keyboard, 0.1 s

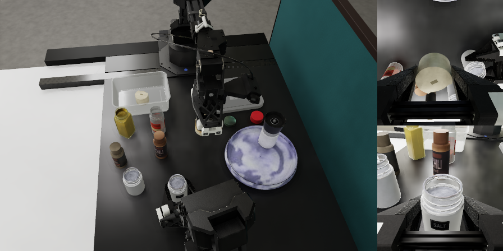R -34 766 357, -35 12 93, 93 -1 36, 49. L 41 631 463, -1 100 0, 13 0 -99, 46. Camera 815, 0 81 59, 100 0 0

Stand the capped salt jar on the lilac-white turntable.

R> d1 r9 w2 x42 L> x45
